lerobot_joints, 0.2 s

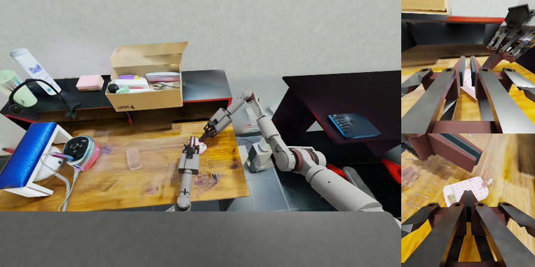R joints 148 -98 -84 -23 33 98 -112, 584 -13 43, -31 63 -71, 90 44 1, 0. L joints -75 -99 145 -84 99 52 -92, 561 31 78, 98 -7 -20, -7 -100 2, 10. Torso joints 625. Base. Head 0 55. Camera 114 -3 765, 58 -1 -82, 0 -100 1
{"right_j1.pos": 147.9, "right_j2.pos": -97.9, "right_j3.pos": -84.3, "right_j4.pos": -23.0, "right_j5.pos": 32.6, "right_j6.pos": 97.9, "right_j7.pos": -111.8, "right_grip.pos": 0, "left_j1.pos": -75.0, "left_j2.pos": -98.9, "left_j3.pos": 145.5, "left_j4.pos": -83.7, "left_j5.pos": 98.8, "left_j6.pos": 51.7, "left_j7.pos": -91.6, "left_grip.pos": 12, "t1.pos": 624.6, "forward.pos": 0.0, "left.pos": 0.0, "turn_left.pos": 0.0, "pan.pos": 0.0, "tilt.pos": 54.9}

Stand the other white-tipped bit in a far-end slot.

{"right_j1.pos": 147.6, "right_j2.pos": -98.0, "right_j3.pos": -84.7, "right_j4.pos": -23.5, "right_j5.pos": 32.3, "right_j6.pos": 97.9, "right_j7.pos": -111.8, "right_grip.pos": 0, "left_j1.pos": -72.0, "left_j2.pos": -100.5, "left_j3.pos": 145.5, "left_j4.pos": -89.2, "left_j5.pos": 92.3, "left_j6.pos": 51.1, "left_j7.pos": -82.6, "left_grip.pos": 15, "t1.pos": 624.6, "forward.pos": -0.2, "left.pos": 0.1, "turn_left.pos": 0.0, "pan.pos": 0.0, "tilt.pos": 54.8}
